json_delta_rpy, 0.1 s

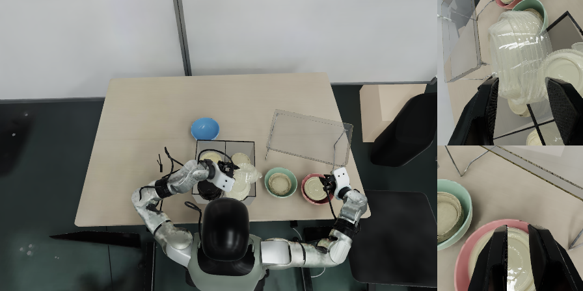R 303 -365 125, 76 37 -54, 43 -90 0, 18. L 261 -22 222, 24 -77 -59, -66 32 -68, 41. Camera -122 11 1078, 50 3 -86, 5 -100 -1

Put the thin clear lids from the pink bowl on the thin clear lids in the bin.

{"right": {"position": {"x": -0.8, "y": -3.7, "z": -4.1}, "rotation": {"roll": -0.4, "pitch": 1.2, "yaw": -0.5}}, "left": {"position": {"x": -0.3, "y": 0.8, "z": -1.8}, "rotation": {"roll": 0.8, "pitch": -1.4, "yaw": -0.6}, "grip": 0.00}}
